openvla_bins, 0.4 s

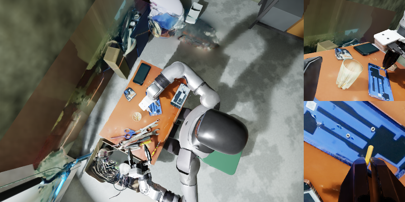R 7 -7 892, 1 20 98, -70 -70 15, 4. L -70 228 710, -25 -95 21, 91 -30 -29, 78. Camera 933, 0 -21 -98

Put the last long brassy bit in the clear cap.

122 130 126 128 127 127 0 128 128 128 128 128 128 245
